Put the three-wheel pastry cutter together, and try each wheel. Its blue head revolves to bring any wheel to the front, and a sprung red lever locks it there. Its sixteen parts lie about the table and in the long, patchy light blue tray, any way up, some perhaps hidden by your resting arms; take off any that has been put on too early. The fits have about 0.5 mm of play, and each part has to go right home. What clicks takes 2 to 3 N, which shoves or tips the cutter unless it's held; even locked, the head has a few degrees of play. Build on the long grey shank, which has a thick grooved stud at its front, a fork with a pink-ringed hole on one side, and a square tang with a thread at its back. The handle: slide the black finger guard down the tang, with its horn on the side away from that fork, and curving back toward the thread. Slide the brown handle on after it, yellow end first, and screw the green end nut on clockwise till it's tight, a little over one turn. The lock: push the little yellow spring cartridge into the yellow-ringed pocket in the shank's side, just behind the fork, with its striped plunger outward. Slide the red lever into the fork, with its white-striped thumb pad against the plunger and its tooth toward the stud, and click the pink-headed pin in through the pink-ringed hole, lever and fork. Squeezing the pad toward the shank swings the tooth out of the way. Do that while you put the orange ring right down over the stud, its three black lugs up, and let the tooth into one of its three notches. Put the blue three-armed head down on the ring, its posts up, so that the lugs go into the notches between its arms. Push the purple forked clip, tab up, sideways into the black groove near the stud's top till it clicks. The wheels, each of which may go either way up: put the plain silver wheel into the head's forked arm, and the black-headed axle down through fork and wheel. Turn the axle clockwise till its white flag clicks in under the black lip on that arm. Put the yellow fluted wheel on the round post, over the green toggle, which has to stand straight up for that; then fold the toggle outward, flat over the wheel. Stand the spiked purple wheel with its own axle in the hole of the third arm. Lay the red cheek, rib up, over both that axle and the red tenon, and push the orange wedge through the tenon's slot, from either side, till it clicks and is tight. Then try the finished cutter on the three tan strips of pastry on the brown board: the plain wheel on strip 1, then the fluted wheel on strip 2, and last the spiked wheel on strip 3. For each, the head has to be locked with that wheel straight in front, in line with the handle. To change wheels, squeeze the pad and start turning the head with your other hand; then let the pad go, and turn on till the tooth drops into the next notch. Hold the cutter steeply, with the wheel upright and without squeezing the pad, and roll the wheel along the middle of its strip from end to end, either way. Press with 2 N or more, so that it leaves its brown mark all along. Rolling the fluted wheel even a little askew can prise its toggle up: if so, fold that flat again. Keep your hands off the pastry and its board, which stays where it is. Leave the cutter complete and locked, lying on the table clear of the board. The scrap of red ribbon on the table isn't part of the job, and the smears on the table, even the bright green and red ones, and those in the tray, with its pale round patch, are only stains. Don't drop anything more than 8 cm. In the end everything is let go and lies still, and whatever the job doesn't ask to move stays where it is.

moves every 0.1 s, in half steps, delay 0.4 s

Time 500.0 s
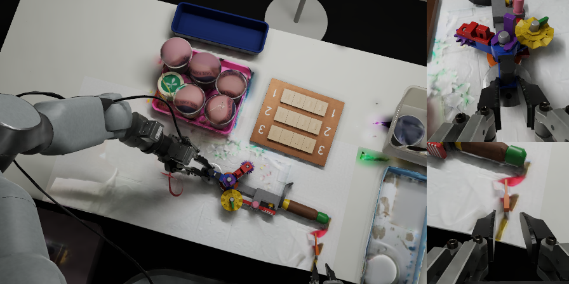C577 R561817249497570571600502502028e601698150 L496820304569566471462499407017e413692294

hold
R501514514
R501526524498500498500
R502524528
R499520523
R499518516
R499516515500500498500
R499514513
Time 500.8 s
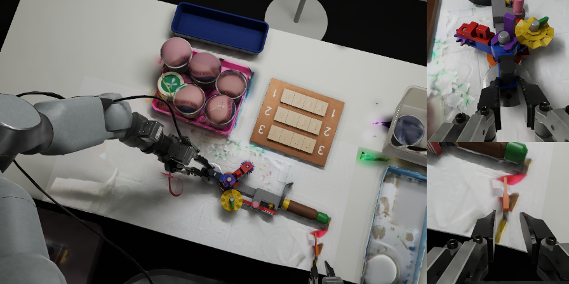C577 R561821253498571570600501502028e599701151 L496820304569566471462499407017e413692294

R498510511
R500510510
R498510511
R498508509
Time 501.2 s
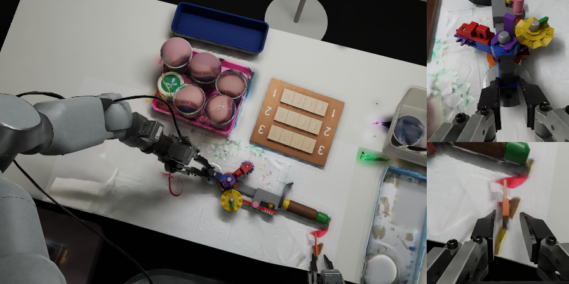C577 R561824255498571570600501502028e598704153 L496820304569566471462499407017e413692294

R497506507
R497504505
R497502505
hold
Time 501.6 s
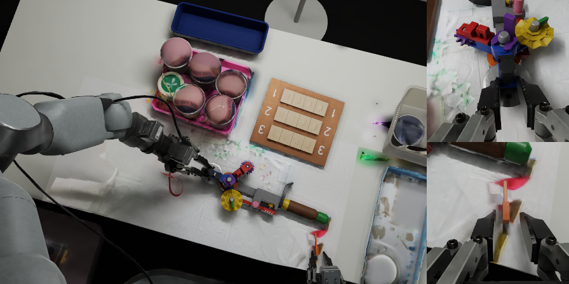C577 R561826257499571570600500502028e597706154 L496820304569566471462499407017e413692294

hold
hold
hold
hold
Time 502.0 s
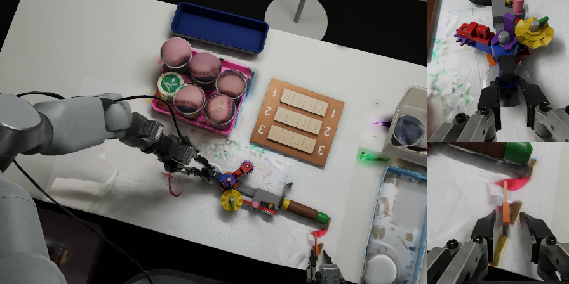C577 R561826258498571570600501502028e596706154 L496820304569566471462499407017e413692294

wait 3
R500500500500500500473
R500500500500500500473
R500500500500500500482
hold
R500500500500500500495
hold
hold
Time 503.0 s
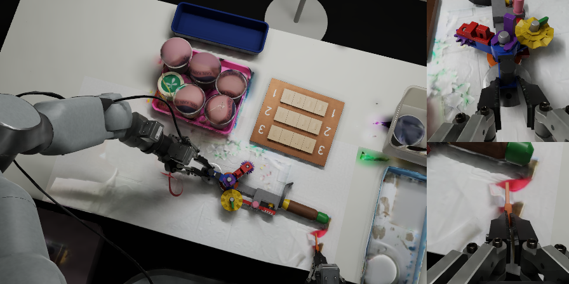C577 R561826258498571570600501502006e598705154 L496820304569566471462499407017e413692294

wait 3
R497466503500498500495
R493430506498496500495
R462420535498482500495
R433430559498470500495
R415450581500460502495
R408468587500456502495
R410476589502456500495e499544564
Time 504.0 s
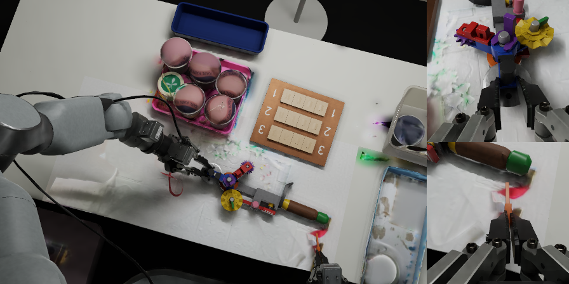C577 R558818259495573568600500507006e601703155 L496820304569566471462499407017e413692294

R408474589502458502495e494548569
R412480586505458503495
R416486587507458503495
R444516563504472501495
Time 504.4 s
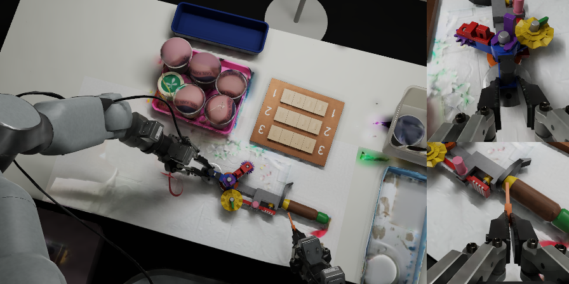C577 R540811274474574562593501537006e604707166 L496820304569566471462499407017e413692294

R466538544502486502495
R489536515
R501514506
R502500502
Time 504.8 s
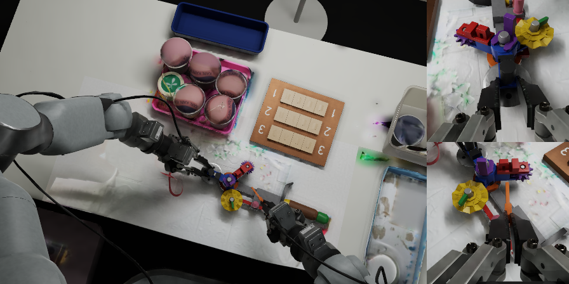C577 R523809290456571555580502561006e603715179 L496820304569566471462499407017e413692294

hold
hold
R497502505502500498495
R494506509
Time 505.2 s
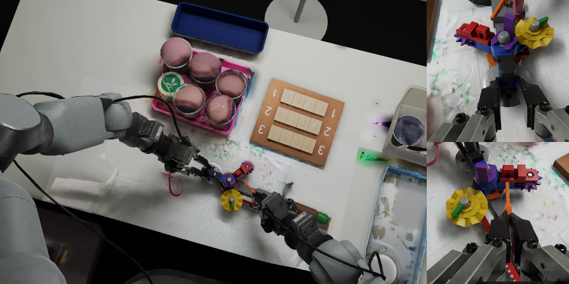C577 R522814291455572553578502562006e600719184 L496820304569566471462499407017e413692294

R492508510504502499495
R496508511
R493508508
R495504505
R499500504
hold
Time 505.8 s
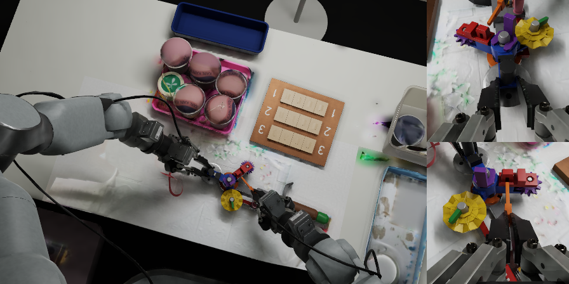C577 R521815293456571555579501562006e599720185 L496820304569566471462499407017e413692294

hold
R502500502
R503500503
R503500503
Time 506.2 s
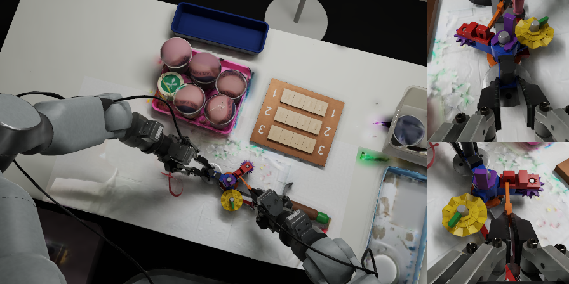C577 R520815293456571555579501562006e598720185 L496820304569566471462499407017e413692294

hold
R498500502
R497500503
R495500505
R495500505
R493500508
